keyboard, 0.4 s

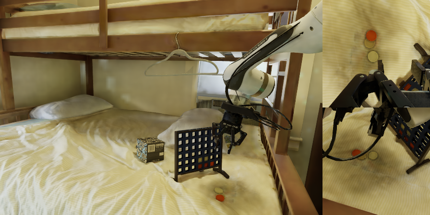R 260 310 754, -27 94 -20, -93 -21 29, 48. Camera 572, 1 19 98, 100 -4 0

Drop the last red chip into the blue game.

> d5 f45 s22 k13 e9 j2 x1
